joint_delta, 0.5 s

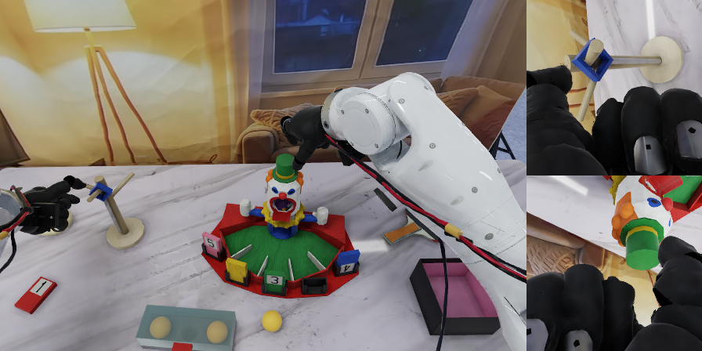R joints -44 -66 53 -87 -50 0 55, 588 -79 270, 0 18 -98, -100 0 0, 54, tips -69 -98 192, -57 -167 207, -50 -116 104, -25 -109 113, -14 -106 107. L joints 81 -54 -92 -94 -32 59 9, 551 379 189, 79 -54 -29, 11 59 -80, 45, tips -30 110 212, -14 156 214, -23 116 122, -2 109 119, 11 106 111. Camera 82 -8 695, 72 1 -69, 0 -100 -1

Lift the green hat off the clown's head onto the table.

R534452477532483520508503t500500500i500501500 L502523519500449487533499
